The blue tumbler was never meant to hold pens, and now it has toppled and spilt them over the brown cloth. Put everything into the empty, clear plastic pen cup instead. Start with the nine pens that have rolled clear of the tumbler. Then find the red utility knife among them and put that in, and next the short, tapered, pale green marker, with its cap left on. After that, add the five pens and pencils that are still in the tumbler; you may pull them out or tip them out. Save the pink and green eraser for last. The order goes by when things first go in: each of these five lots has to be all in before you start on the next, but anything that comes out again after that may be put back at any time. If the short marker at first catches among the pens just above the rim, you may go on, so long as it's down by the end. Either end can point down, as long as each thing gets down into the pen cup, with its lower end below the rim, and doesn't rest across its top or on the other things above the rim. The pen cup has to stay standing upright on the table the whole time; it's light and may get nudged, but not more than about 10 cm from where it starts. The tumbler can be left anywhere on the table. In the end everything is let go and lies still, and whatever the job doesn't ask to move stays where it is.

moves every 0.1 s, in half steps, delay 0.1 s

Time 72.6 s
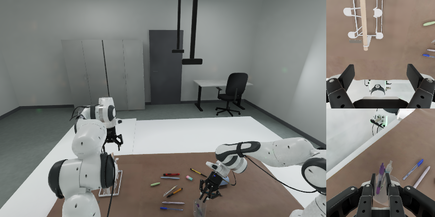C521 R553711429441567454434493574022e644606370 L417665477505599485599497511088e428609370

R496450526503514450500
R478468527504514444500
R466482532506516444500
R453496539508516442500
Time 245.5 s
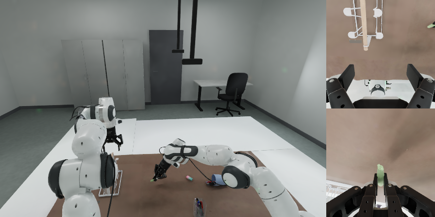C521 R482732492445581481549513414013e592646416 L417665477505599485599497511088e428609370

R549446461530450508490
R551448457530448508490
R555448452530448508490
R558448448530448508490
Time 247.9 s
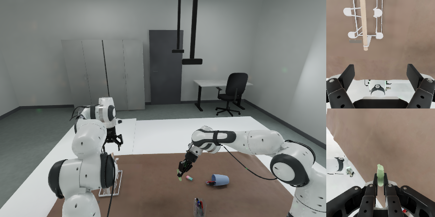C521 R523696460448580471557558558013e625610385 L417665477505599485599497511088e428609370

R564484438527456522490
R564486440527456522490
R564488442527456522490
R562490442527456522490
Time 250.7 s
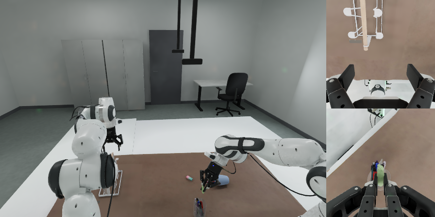C521 R554700435449577462434494575013e641606361 L417665477505599485599497511088e428609370

R499498488503500508490
R501498488504502506490
R503498490
R502498494
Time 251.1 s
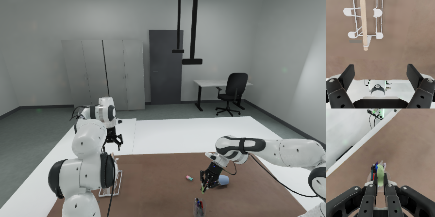C521 R554700434447576463434491575013e642606360 L417665477505599485599497511088e428609370

hold
hold
R498502504
R498502504
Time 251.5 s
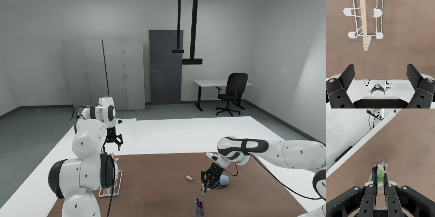C521 R554699433446576464435490575013e643606358 L417665477505599485599497511088e428609370

R498502504
R498502504
R498502504
R498502504
R498502504
R498502504
R498502504
R498502504
R498502504
R498502504
R498500504
R498500504
R498498504
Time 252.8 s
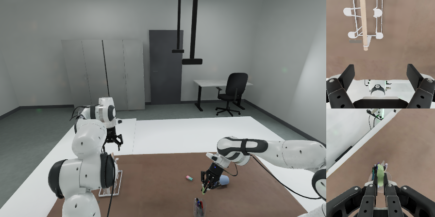C521 R554700434446576464435490575013e643606358 L417665477505599485599497511088e428609370

hold
hold
hold
hold
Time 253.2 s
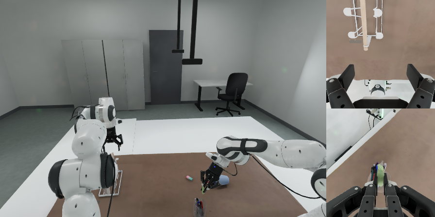C521 R554700434446576464435490575013e643606359 L417665477505599485599497511088e428609370

hold
R495514508
R489530517
R489558517
R489578513
R492572505
R494570498
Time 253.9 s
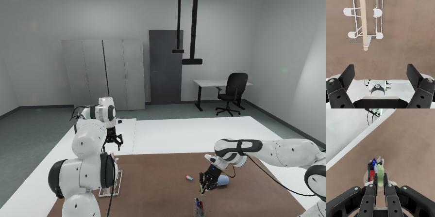C521 R553706437446576464435490575013e640606364 L417665477505599485599497511088e428609370

R497562492
R499552490
R499546488
R501538488
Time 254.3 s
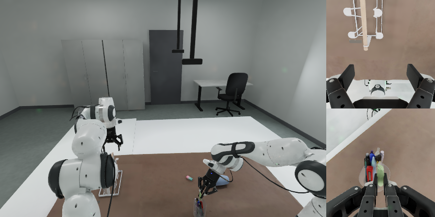C521 R552715437447576463435491575013e637606369 L417665477505599485599497511088e428609370

R501526488
R503522488
R503522488
R503524488
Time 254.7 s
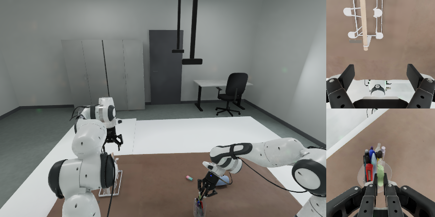C521 R552719437447576463435491575013e636606371 L417665477505599485599497511088e428609370

R503526488
R501526488
R501520490500500500514
R501516490500500500509
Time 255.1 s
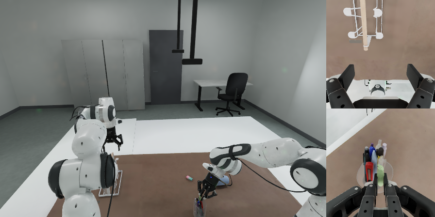C521 R552721437446576463435491575013e635606372 L417665477505599485599497511088e428609370

R503510490502500500509
R503506492
R503506492
R503506492
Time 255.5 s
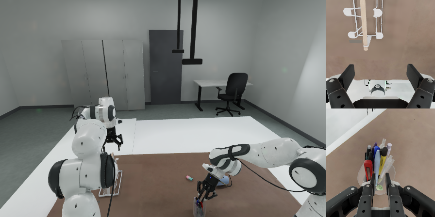C521 R552722437447576463434491575022e634606373 L417665477505599485599497511088e428609370

R503504492
R505502492
R504500494
R502496496
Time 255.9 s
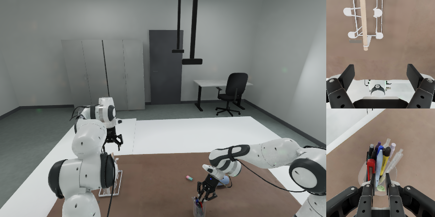C521 R552724436447576463434491575022e634606373 L417665477505599485599497511088e428609370

R502494498
R500492498
R500492498
R500492498
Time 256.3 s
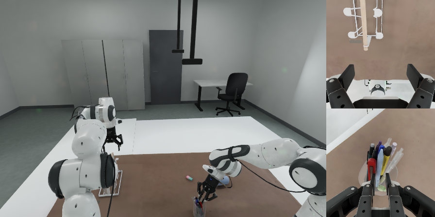C521 R552724436447576463434490575022e634606373 L417665477505599485599497511088e428609370

R502494498
hold
hold
hold
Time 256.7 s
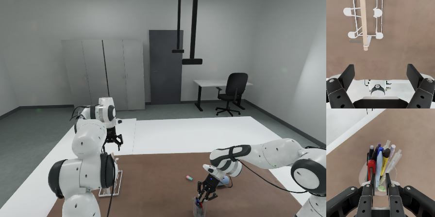C521 R552723436446576464435489575022e635606372 L417665477505599485599497511088e428609370

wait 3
R508480507
R513458511
R523438520499504484500
R530426528500506470500
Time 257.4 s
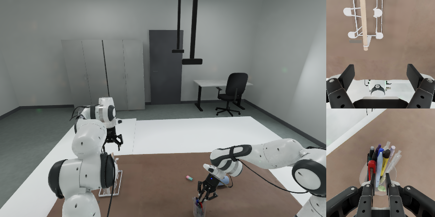C521 R552721436446576464435489575022e636606370 L417665477505599485599497511088e428609370

R533428538503510454500
R533438546506512448500
R530454554508514444500
R532468564508514444500
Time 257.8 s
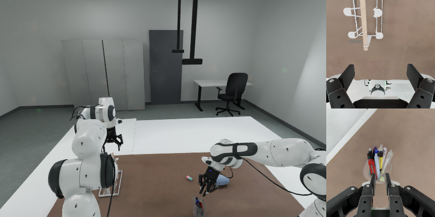C521 R556711440459586469439500579022e638606366 L417665477505599485599497511088e428609370

R533480574508514444500
R532488584508516444500
R530502594508516442500
R527514604508518442500
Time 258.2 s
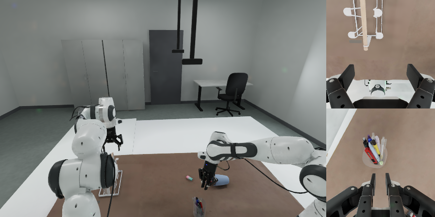C521 R560706447480595477447509584022e636606366 L417665477505599485599497511088e428609370

R524526610508518442495
R524534614510518445495
R526542616512518445493
R526546616514518445500
